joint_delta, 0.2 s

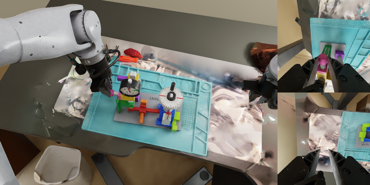R joints 34 -46 -55 -90 -15 -52 41, 442 -275 169, 2 -1 -100, 0 100 -1, 21. L joints -24 -53 54 -79 120 -15 66, 417 186 140, -23 -27 -93, 97 1 -24, 22. Camera 83 40 790, 47 7 -88, 16 -99 0

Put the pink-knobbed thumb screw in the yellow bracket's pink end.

R500500500500500500500501 L500508502499491494504478
